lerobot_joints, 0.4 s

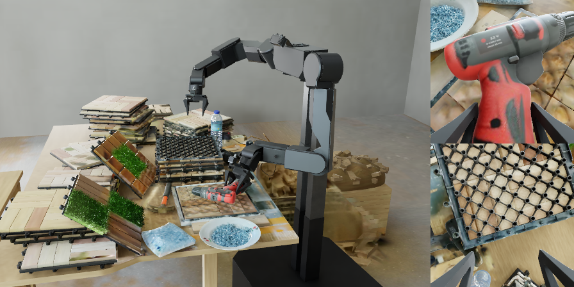R joints -54 80 75 -96 -63 42 39, 342 -378 249, 19 37 -91, 88 -47 0, 72. L joints 4 -9 -47 94 9 76 -42, 361 158 79, 65 36 -67, 48 -88 -1, 57. Camera 984 1687 878, -32 -88 -34, -94 34 0
{"right_j1.pos": -53.9, "right_j2.pos": 80.2, "right_j3.pos": 74.7, "right_j4.pos": -96.3, "right_j5.pos": -63.2, "right_j6.pos": 42.0, "right_j7.pos": 38.6, "right_grip.pos": 72, "left_j1.pos": 3.8, "left_j2.pos": -9.5, "left_j3.pos": -46.9, "left_j4.pos": 94.0, "left_j5.pos": 8.6, "left_j6.pos": 75.7, "left_j7.pos": -42.5, "left_grip.pos": 57}

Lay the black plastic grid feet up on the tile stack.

{"right_j1.pos": -53.9, "right_j2.pos": 80.2, "right_j3.pos": 74.7, "right_j4.pos": -96.3, "right_j5.pos": -63.2, "right_j6.pos": 42.0, "right_j7.pos": 38.6, "right_grip.pos": 72, "left_j1.pos": 1.5, "left_j2.pos": -6.0, "left_j3.pos": -41.9, "left_j4.pos": 91.6, "left_j5.pos": 7.9, "left_j6.pos": 71.2, "left_j7.pos": -39.8, "left_grip.pos": 16}
